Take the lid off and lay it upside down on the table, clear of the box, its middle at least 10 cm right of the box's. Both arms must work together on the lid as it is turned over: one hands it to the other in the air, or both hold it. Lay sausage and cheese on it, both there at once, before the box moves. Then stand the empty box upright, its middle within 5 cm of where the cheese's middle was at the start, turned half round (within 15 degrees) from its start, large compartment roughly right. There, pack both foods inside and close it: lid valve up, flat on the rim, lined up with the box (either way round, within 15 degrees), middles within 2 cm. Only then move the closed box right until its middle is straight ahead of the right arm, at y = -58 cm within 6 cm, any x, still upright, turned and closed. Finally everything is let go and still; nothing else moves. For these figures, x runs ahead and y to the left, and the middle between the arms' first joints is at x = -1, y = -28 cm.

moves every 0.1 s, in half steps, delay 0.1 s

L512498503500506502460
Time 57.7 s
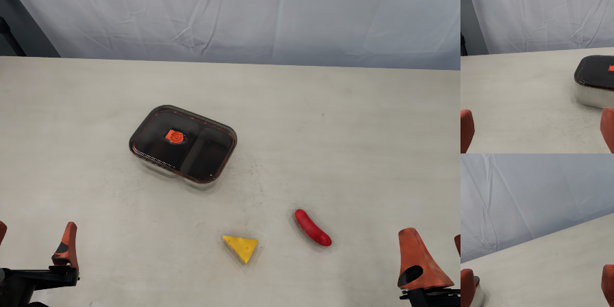C560 R573604278494508599593537503100 L428620286498520598600508501100

L524496509500514504460
L547490516500526510460
L563484523501534512465
L569480525503538512478
L569474525505536512492
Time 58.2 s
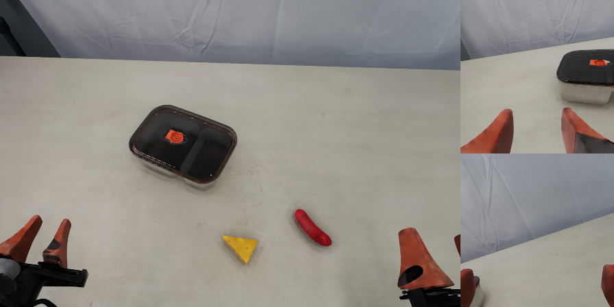C560 R573604278494508599593537503100 L434620288510522597598514486035

L567476525505532514500
L563478525505530514500
L561482527505528518500
L559484527507526520500
L557490527507522520500
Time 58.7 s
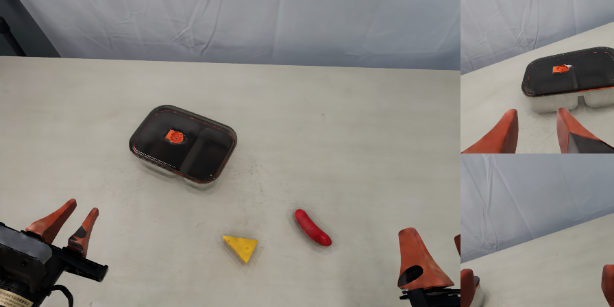C560 R573604278494508599593537503100 L448618294530525592590525464031

L557492525507520522500
L555498525507516522500
L553500527507514524500
L547506528507508526500
L543510530507506528500
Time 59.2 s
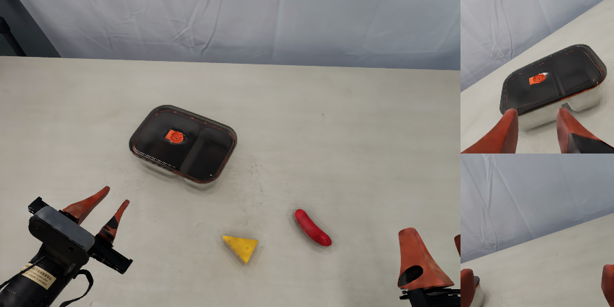C560 R573604278494508599593537503100 L459619298540529587577541451031

L541516528507506528500
L543518526507508530500
L545520522510508532500
L543524522510506534500
L543526520512504537500
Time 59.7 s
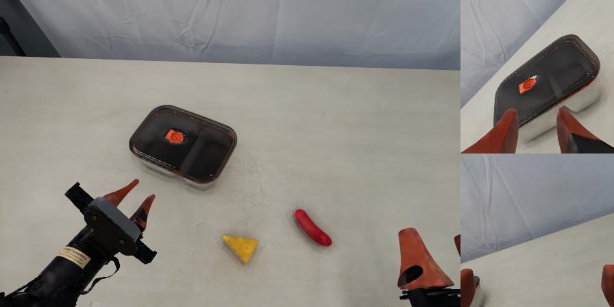C560 R573604278494508599593537503100 L467624303538534586564557449031

L541528516512504539500
L539530512514504541500
L539532510516504541500
L536532508518504543500
L536532506518504545500
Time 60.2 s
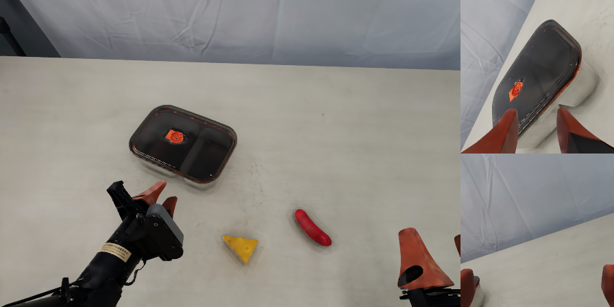C560 R573604278494508599593537503100 L476632305531538587540577451031

L534530502520504545500
L530528499518502541500
L520518499515500529500
L516514497513500525500
L514512495513500523500
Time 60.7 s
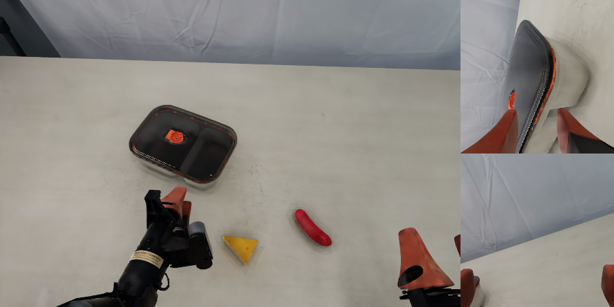C560 R573604278494508599593537503100 L482638306523536590515590460031

L514512495511500521500
L512510495511500517500
L512508495511500517500
L512508495511500517500
L512508495511500517500
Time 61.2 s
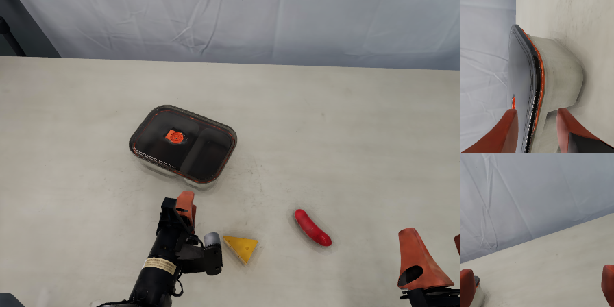C560 R573604278494508599593537503100 L484641305519533592501594466031

L508506496509500514500
L504502498506500508500
hold
hold
hold
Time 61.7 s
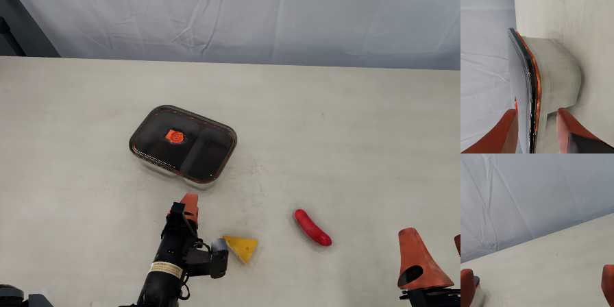C560 R573604278494508599593537503100 L485642304518531593494595469031

L502498498
hold
hold
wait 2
L504500510
L507502520500498498500
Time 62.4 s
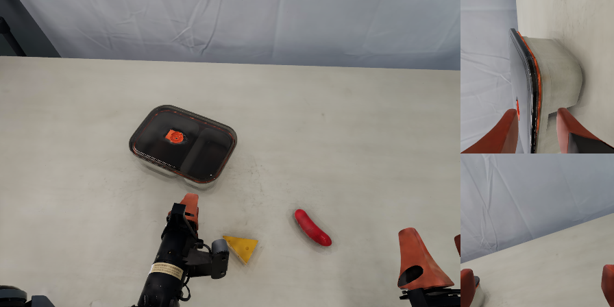C560 R573604278494508599593537503100 L486642304517530594494595470031

L510504532
L508506538500498500500
L510506532
L507508526
L507510522
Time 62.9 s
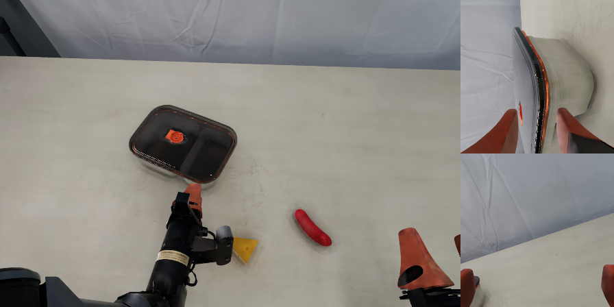C560 R573604278494508599593537503100 L487642310515529594495596471031

L505512520
L505512518
L505510518
L505510518
L505508516
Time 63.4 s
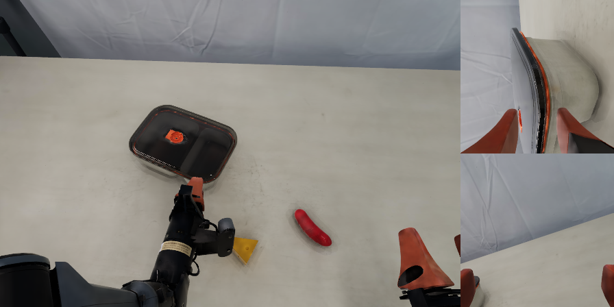C560 R573604278494508599593537503100 L487643314515529594494596471031

L504508510
L504506506
L502504504
L502504502
L502504502
L502504502
L502504502
L502504502
L502504502
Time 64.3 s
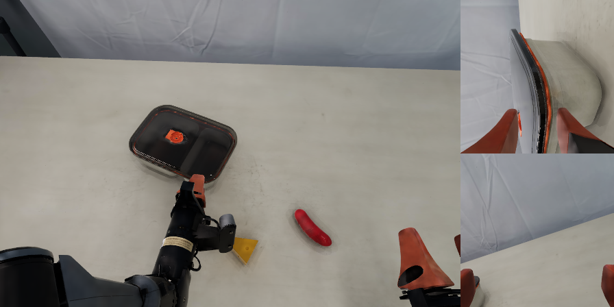C560 R573604278494508599593537503100 L488644315515530594494596471031

hold
hold
hold
hold
hold
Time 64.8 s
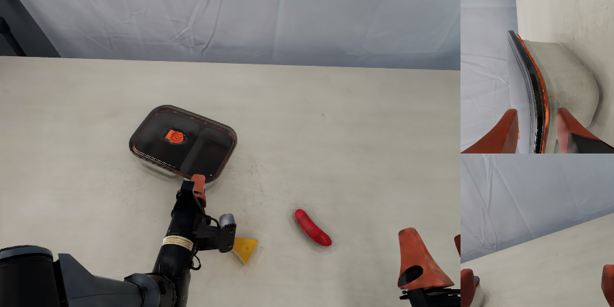C560 R573604278494508599593537503100 L488645316516531594494595470031

L500482500502498500500
L500464502
L500440508508498500500
L499426514510498500500
L497446512508498500500
L494472506
